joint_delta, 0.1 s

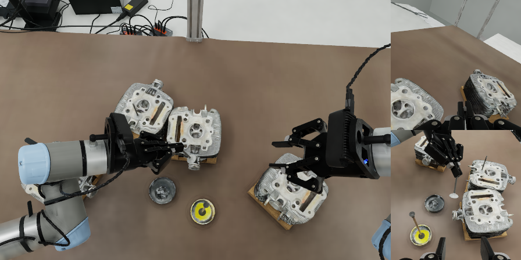R joints 47 -83 127 -47 124 1, 376 -207 351, 20 65 -74, 98 -19 10, 44. L joints -29 -118 -94 -169 -98 -40, 416 5 255, 30 -87 -39, -81 -45 37, 6. Camera 210 -29 846, 40 -1 -92, 4 -100 3

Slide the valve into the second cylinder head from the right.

R500500500500500500501 L480451546393516335494
